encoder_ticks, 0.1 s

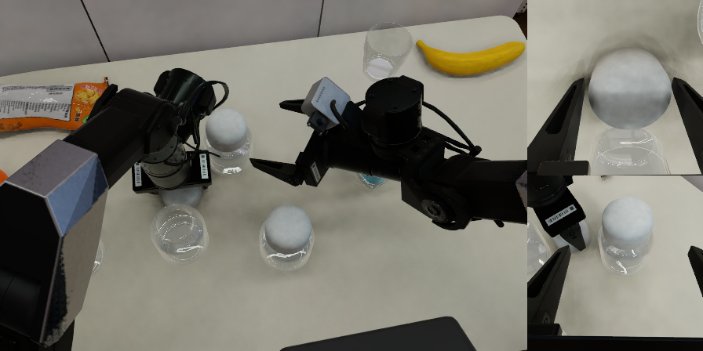R joints 32 110 -54 -34 21 -7, 364 -16 132, 53 78 -33, 83 -56 0, 97. L joints -31 129 -102 56 4 -28, 359 132 23, 17 -1 -99, -3 -100 0, 72. Camera 38 52 664, 44 -7 -89, -16 -99 0
2409,3295,1439,1656,2291,1967,97,1695,3517,886,2683,2091,1725,72

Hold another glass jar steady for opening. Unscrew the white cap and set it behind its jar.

2406,3293,1435,1660,2295,1965,97,1695,3517,886,2683,2091,1725,72
